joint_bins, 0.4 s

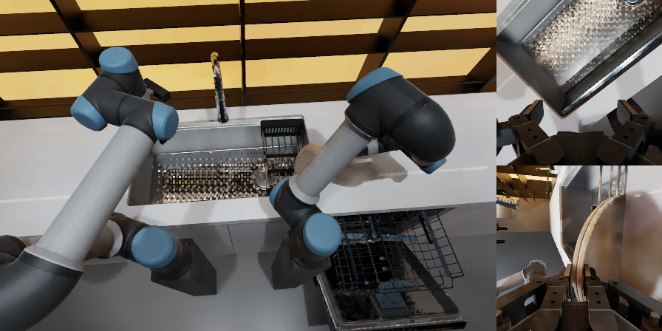R joints -241 -59 111 -69 -62 -81, 359 -374 74, 0 96 -26, 0 -26 -96, 12. L joints -204 -116 115 -88 -89 17, 334 256 316, -1 3 -100, -65 -76 -1, 85. Camera -197 -16 1027, 48 -3 -87, -7 -100 0

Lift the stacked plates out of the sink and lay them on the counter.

128 118 125 138 127 129 0 128 128 128 128 128 128 255
